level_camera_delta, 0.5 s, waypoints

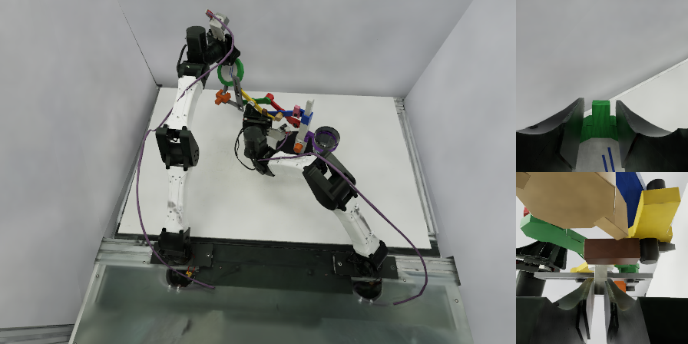R -28 744 658, 13 -1 99, 0 100 1, 12. L -89 644 847, 57 16 81, 82 -9 -56, 33. Camera 930, 0 88 47, 100 0 0

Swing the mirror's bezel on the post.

R500500500500500500488 L500494499501500500479
